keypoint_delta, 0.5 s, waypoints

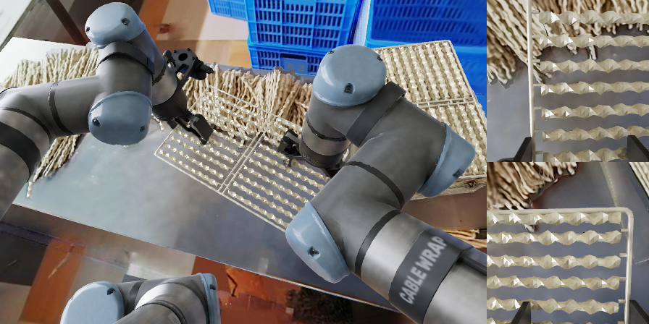R 73 593 264, -6 100 5, 84 7 -54, 88. L -188 589 375, 9 100 3, 84 -6 -54, 88. Camera 757, -10 89 45, 99 11 0

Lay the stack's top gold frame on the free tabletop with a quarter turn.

R469503503497498490498500509 L466505478505499507497501493
